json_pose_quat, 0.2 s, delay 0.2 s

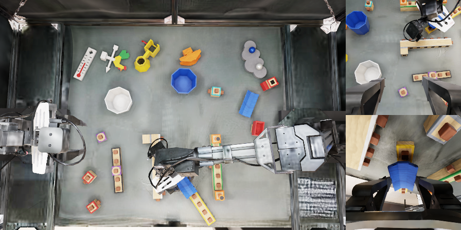R -161 -33 57, -42 -30 -86, 58 -81 -1, 43. L -8 235 270, 0 -57 -82, -100 1 0, 55. Camera -8 10 864, 10 -1 -100, 1 -100 1
{"right": {"position": [-0.161, -0.033, 0.057], "rotation": [0.079, 0.917, 0.297, -0.255], "gripper": 0.043}, "left": {"position": [-0.008, 0.235, 0.270], "rotation": [0.213, 0.672, -0.677, 0.211], "gripper": 0.055}}

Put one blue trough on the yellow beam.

{"right": {"position": [-0.160, -0.033, 0.057], "rotation": [0.069, 0.917, 0.296, -0.256], "gripper": 0.030}, "left": {"rotation": [0.213, 0.672, -0.677, 0.210]}}
